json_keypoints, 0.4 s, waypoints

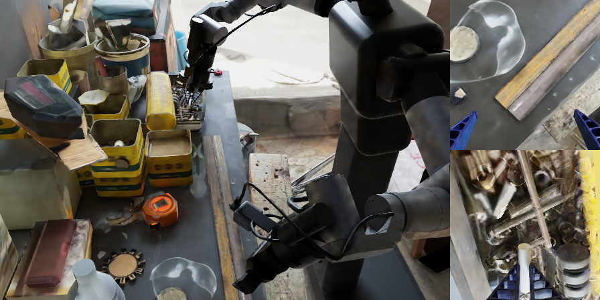R 496 -297 50, 25 3 -97, 95 -21 24, 11. L 378 465 100, 41 -40 -82, -68 -74 2, 103. Camera 471 980 784, -6 -80 -60, -100 8 0
{"right": {"points": [465.5, -301.2, 166.0, 481.3, -294.0, 46.2, 510.8, -300.4, 53.8]}, "left": {"points": [327.8, 513.4, 197.5, 336.1, 420.1, 100.6, 419.0, 510.6, 98.4]}}

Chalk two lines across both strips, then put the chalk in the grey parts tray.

{"right": {"points": [465.9, -299.9, 166.2, 474.8, -291.3, 44.7, 518.2, -300.7, 55.8]}, "left": {"points": [327.0, 512.5, 197.9, 336.0, 419.8, 100.2, 418.9, 511.2, 99.1]}}
